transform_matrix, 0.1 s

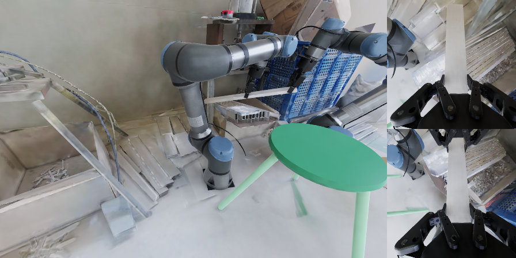R 206 -111 388, 13 25 -96, 89 -45 0, 60. L 306 75 333, 9 18 -98, 89 -46 0, 59. Camera -537 519 667, 83 -12 -54, -15 -99 0
right matrix: 0.434 0.892 0.129 0.206 0.856 -0.453 0.250 -0.111 0.281 0.002 -0.960 0.388; gripper: 0.060
left matrix: 0.449 0.889 0.089 0.306 0.872 -0.458 0.176 0.075 0.197 -0.001 -0.980 0.333; gripper: 0.059

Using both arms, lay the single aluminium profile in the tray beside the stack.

right matrix: 0.436 0.891 0.128 0.208 0.855 -0.454 0.251 -0.127 0.282 0.000 -0.959 0.388; gripper: 0.020
left matrix: 0.450 0.889 0.089 0.308 0.872 -0.458 0.173 0.059 0.194 0.000 -0.981 0.332; gripper: 0.019
